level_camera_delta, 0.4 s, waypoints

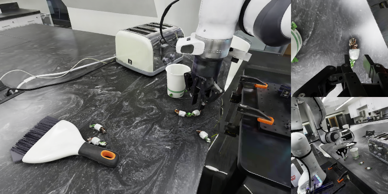R 168 337 423, 0 100 0, 52 0 -85, 29. Camera 385, 0 59 81, 100 0 0

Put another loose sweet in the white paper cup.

R500511499500500500515
